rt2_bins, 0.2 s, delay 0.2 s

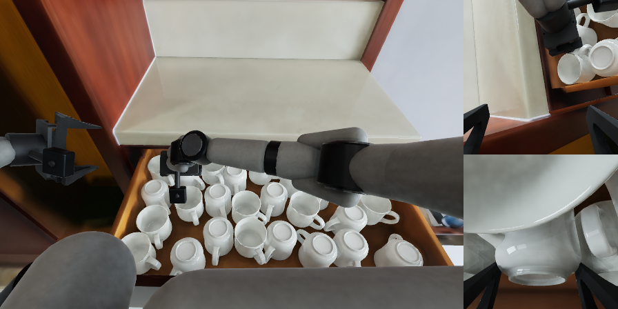R 527 190 84, 51 1 -86, -2 100 0, 69. L 424 349 272, 59 -60 -54, -55 19 -81, 87. Base. Camera 64 57 620, 70 -2 -72, -1 -100 1

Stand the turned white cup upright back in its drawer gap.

0 121 127 143 133 107 131 177 128 128 128 128 128 128 6 128 128 128
